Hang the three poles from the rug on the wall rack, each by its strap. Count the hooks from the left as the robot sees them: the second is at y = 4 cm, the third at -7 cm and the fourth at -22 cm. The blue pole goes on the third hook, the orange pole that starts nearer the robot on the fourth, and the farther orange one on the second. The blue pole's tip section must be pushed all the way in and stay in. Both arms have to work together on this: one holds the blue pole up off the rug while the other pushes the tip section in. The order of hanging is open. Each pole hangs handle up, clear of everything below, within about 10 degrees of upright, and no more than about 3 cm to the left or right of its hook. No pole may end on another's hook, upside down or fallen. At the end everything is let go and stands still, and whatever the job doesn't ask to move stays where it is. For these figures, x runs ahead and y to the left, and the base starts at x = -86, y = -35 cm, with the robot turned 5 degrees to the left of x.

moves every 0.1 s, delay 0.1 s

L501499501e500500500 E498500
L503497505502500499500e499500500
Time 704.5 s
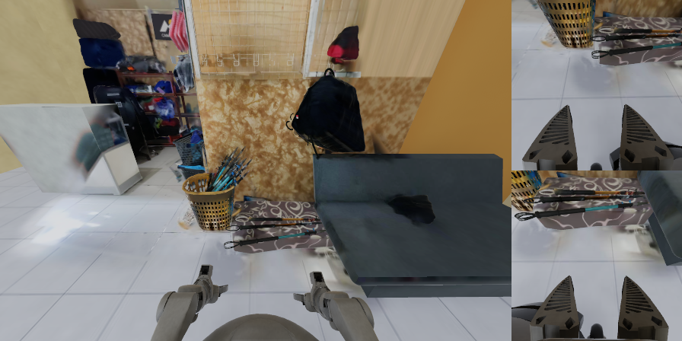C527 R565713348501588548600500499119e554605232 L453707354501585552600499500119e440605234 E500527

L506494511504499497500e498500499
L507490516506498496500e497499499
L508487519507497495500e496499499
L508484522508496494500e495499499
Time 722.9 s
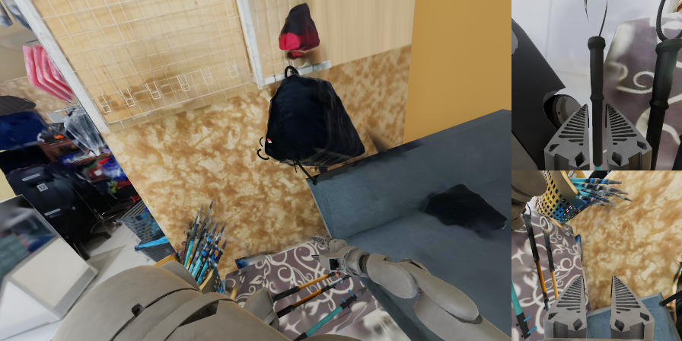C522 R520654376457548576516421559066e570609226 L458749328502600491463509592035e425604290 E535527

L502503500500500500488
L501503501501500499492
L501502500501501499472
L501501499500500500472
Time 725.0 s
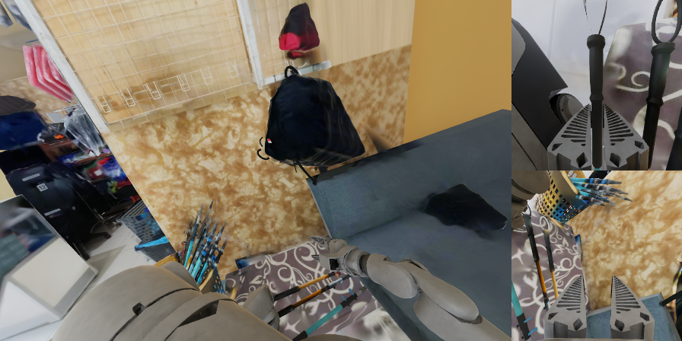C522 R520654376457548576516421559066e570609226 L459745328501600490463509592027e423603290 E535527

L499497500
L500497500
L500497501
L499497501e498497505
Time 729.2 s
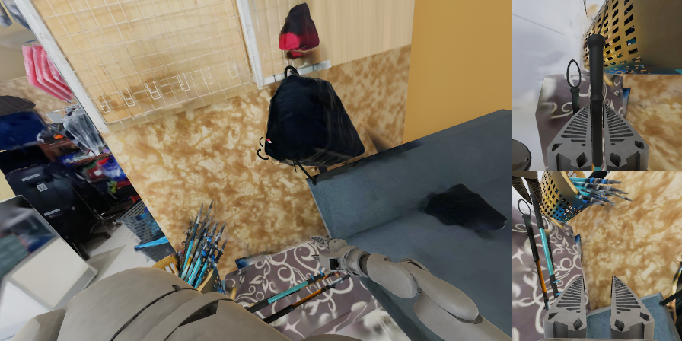C522 R520654376457548576516421559066e570609226 L420702353477577560483436575027e405589247 E535527

L447365518532504522490e503461437
L456362509528505523490e505459444
L468370502524506522490e506459453
L482388496520506520490e507463462
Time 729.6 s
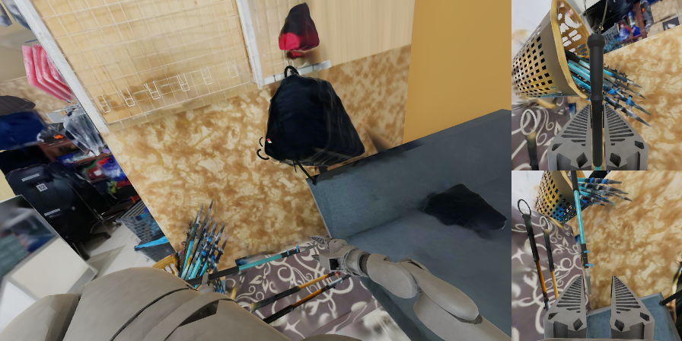C522 R520654376457548576516421559066e570609226 L400646362465532588513409539027e405575224 E535527

L492416494514505516490e507471473
L497450495507503509490e504481484
L499480497503501503490e502491493
L500494499
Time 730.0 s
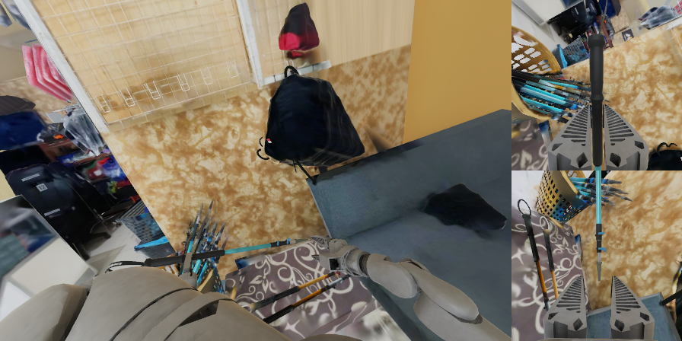C522 R520654376457548576516421559066e570609226 L396617361467510594532408521027e408565214 E535527

L501497500
L501498500
L501498501
L500498501
L500498501
L500498501
L500498501
L501498501
L501498500
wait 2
R498502505
R496504510
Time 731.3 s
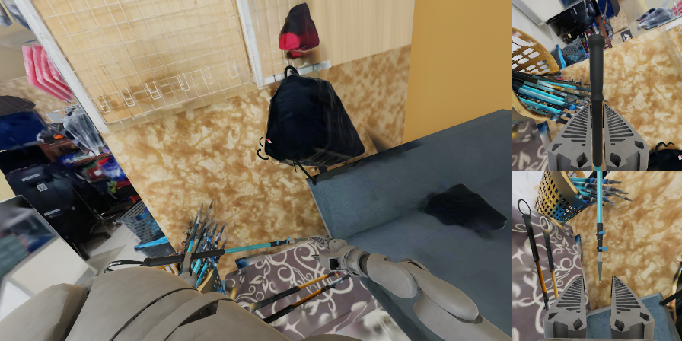C522 R520654376457548576516421559066e570609226 L397616361467509594532408521027e408565213 E535527

R493504513
R493504513
R493504513
R494504513
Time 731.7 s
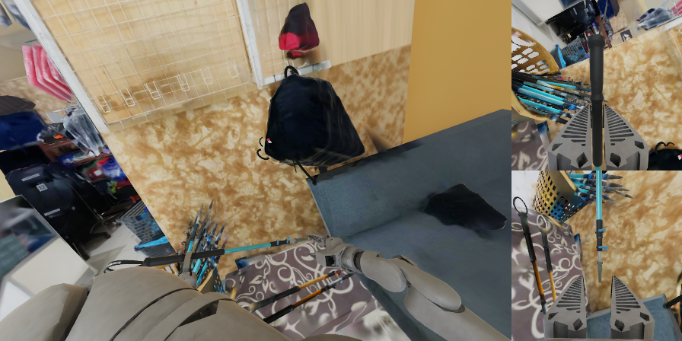C522 R519656381457548576517421559066e568609231 L397616361467509594532408520027e408565213 E535527

R495503510
R494503510501499499495
R493505511501499499495
R493505513501499499493
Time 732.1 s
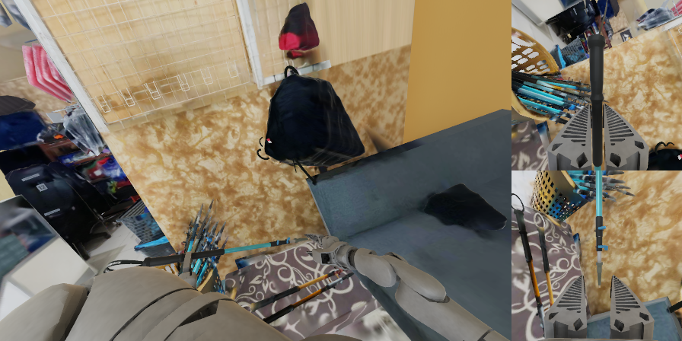C522 R517658385457548576516421559062e566607236 L397616361467509594532408520027e408565213 E535527

R493505513
R493504513
R493504513
R495503510
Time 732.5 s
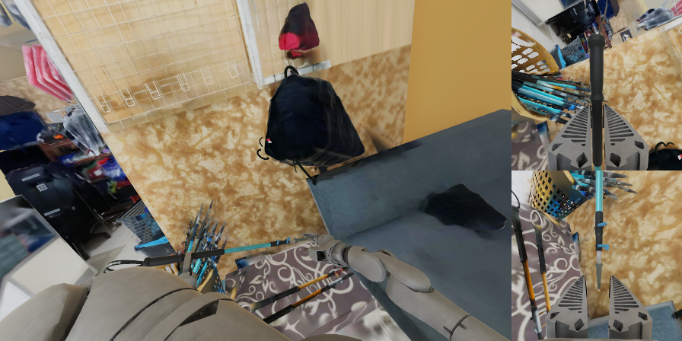C522 R514661390456548576515421559057e563606241 L397616361467509594532408520027e408565213 E535527

R494504509500500500495
R493505510500500500495
R491505512501499500492
R491505512501499500494
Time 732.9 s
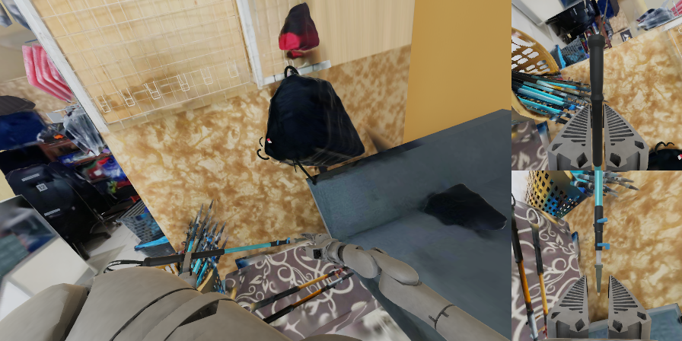C522 R513663394457548576515421559050e561604246 L397616361467509594532408520027e408565213 E535527

R492505511
R492504510
R493503509
R495501506
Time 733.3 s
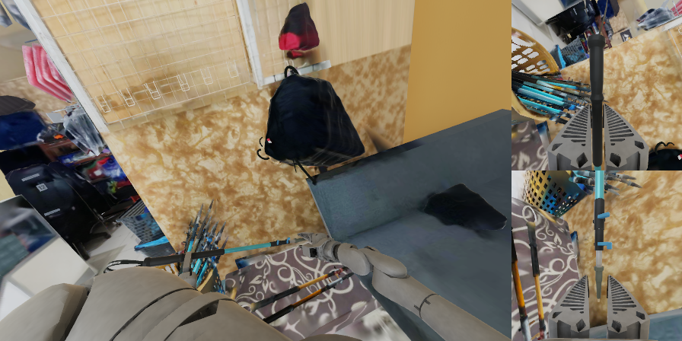C522 R510666398456548576515421559045e558601251 L397616361467509594532408520027e408565213 E535527

R497499502500500500495
R498499500500500500495
R498500500500500500492
R498501499500500500492
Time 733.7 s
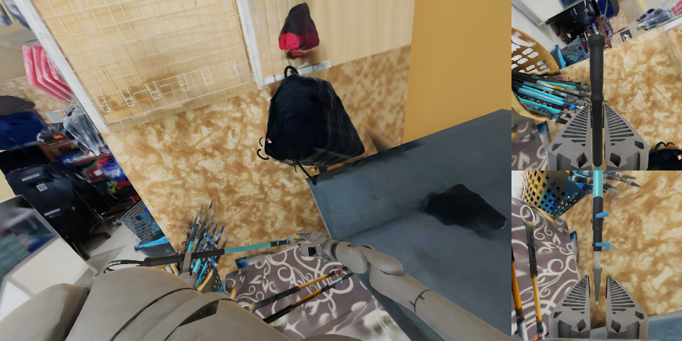C522 R510666400456548576515420559039e556600253 L397616361467509594532408520027e408565213 E535527

R499501499500500500492
R499500499500500500492
R499500499500500500492
R499501499500500500492
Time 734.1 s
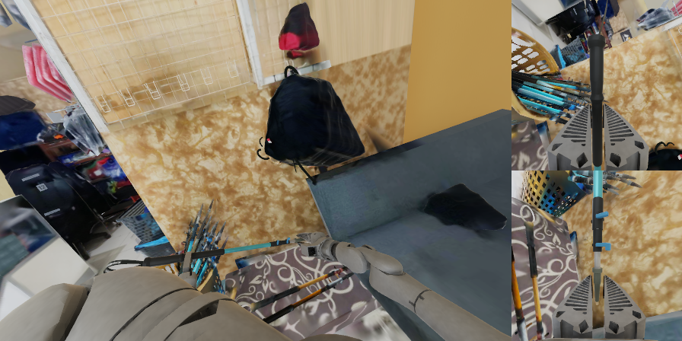C522 R509666400456548576515420558025e556600253 L397616361467509594532408520027e408565213 E535527

R499501499500500500492
R499501499500500500492
R499501499500500500493
R499501499500500500494
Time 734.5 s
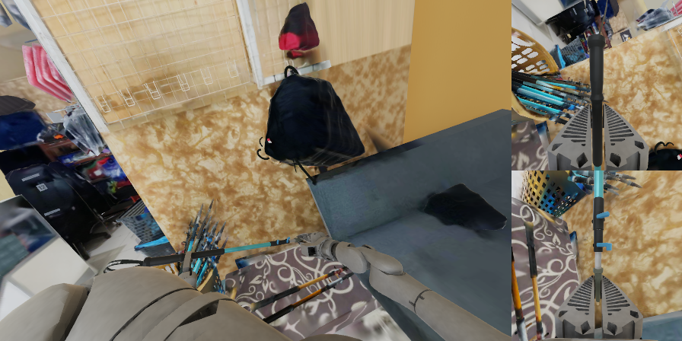C522 R509666400456548576515420558013e556600253 L397615361467509594533408520027e408565213 E535527

R499501499500500500495
R499501499500500500495
R496500498499500500506
R493498497
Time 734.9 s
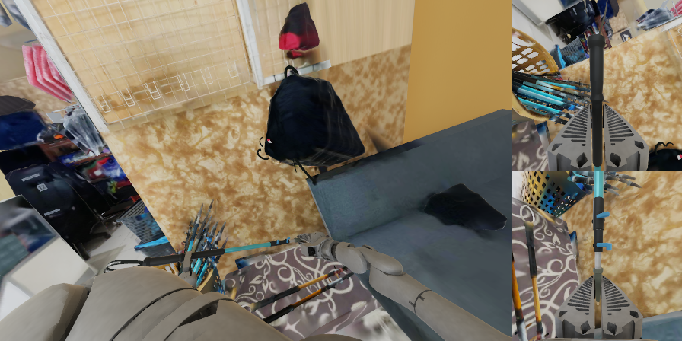C522 R509666400456548576515420558013e556600253 L397615361467509594532408520027e408565213 E535527

R491497497
R491497497
R491497497
R490497497
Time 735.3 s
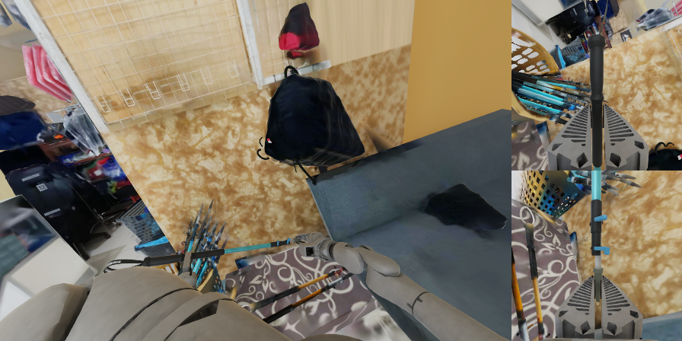C522 R508665399457548576516421559013e556601252 L397615361467509594532408520027e408565213 E535527

R491498497
R492498497
R492498497
R492498497
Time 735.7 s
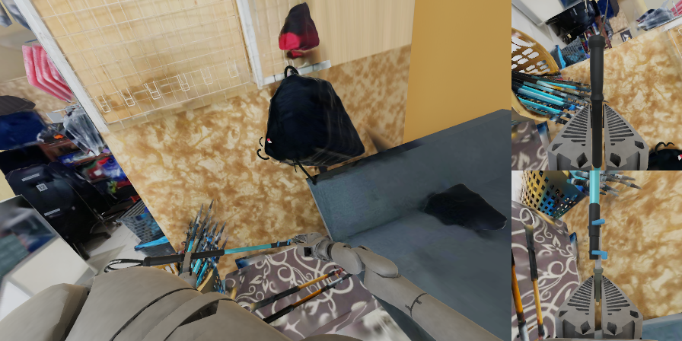C522 R506664399457548576516421559013e555601251 L397616361467509594533408520027e408565213 E535527

R492498497
R492498497
R492498497
R492498497
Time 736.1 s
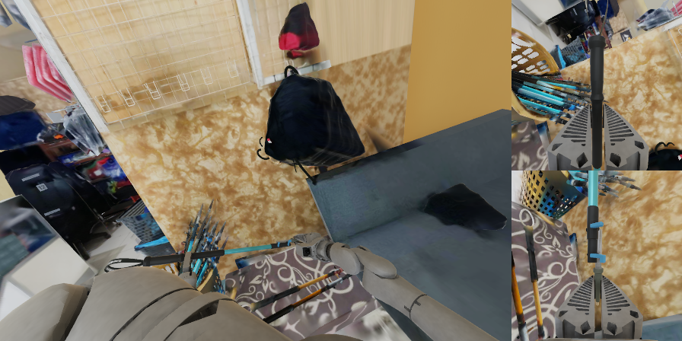C522 R505664398457548577516421559013e555602250 L397616361467509594533408520027e408565213 E535527

R492499497
R492499497
R492499497
R492499497
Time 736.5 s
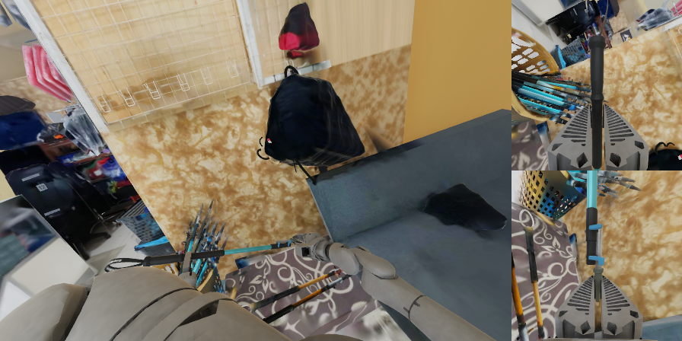C522 R504663398457548577516421559013e555602250 L397616361467509594532408521027e408565213 E535527

R492499497
R492499496
R492499496
R492499496
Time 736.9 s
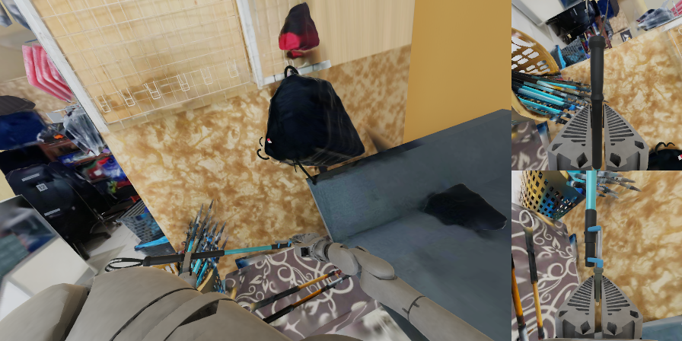C522 R503663398457548577516421559013e554602250 L397616361467509594532408521027e408565213 E535527

R491498496
R491498497
R491499497
R492499497
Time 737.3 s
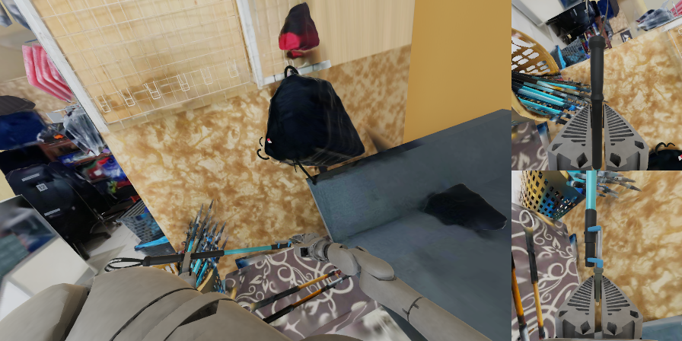C522 R503663398458548577516421559013e554602249 L396616361467509594533408521027e408565213 E535527

R492499497
R492499497
R492499497
R492499497
R492499497
R492499497
R492499497
R492498497
R492499497
R492499497
R492498497
R492498497500498500540
R492499497500498500540
R496499499500499500531
R498499500500500500512
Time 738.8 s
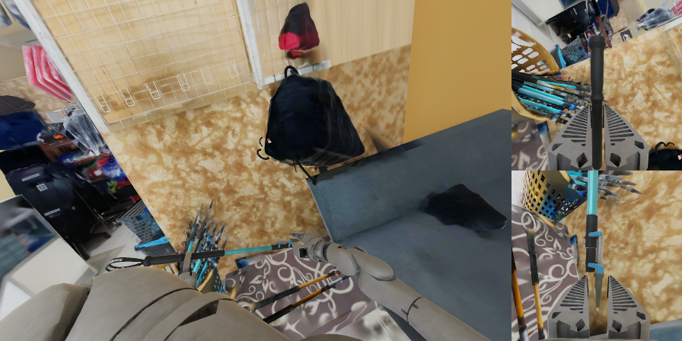C522 R501663397457548576515421559051e554602249 L397616361467509594532408521027e408565213 E535527

R499500500500500500505
hold
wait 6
R502498497e502502496
R510495490500500503500e506507488
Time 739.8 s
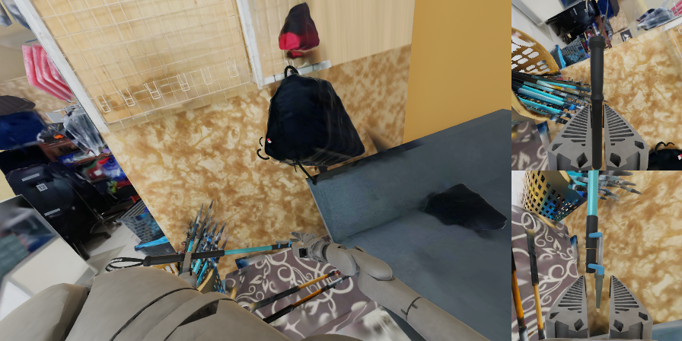C522 R501662396456548576515421559059e555603247 L397616361467509594532408520027e408565213 E535527

R525490481499500505500e511512477
R539489470499500505500e515515466
R549487462e517516458
R554489456500500498500e518514455
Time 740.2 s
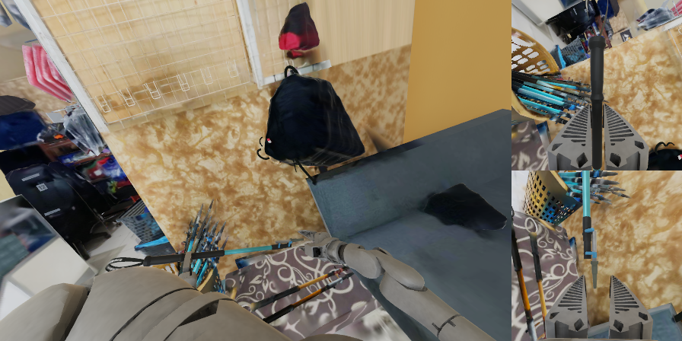C522 R516656388454545576521422559059e559607237 L397616361467509594532408520027e408565213 E535527

R552490455500499495500e517510457
R543493460500499495500e514506464
R526497473500499496500e509503477
R509501487e503501490
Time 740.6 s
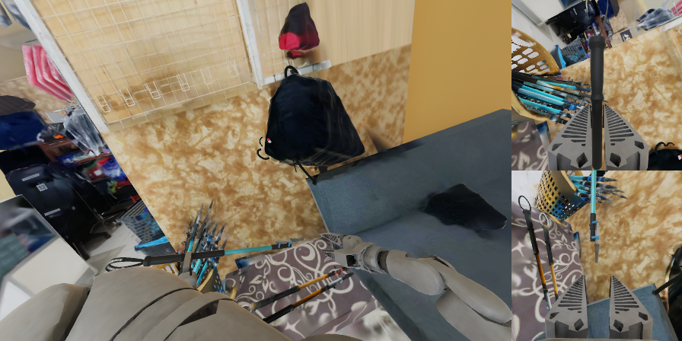C522 R533652375456547577516420558059e564611225 L397616361467509594532408520027e408565213 E535527

R502500496
hold
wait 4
L499499503500501501490e497499502
L499497511499503502490e492499506
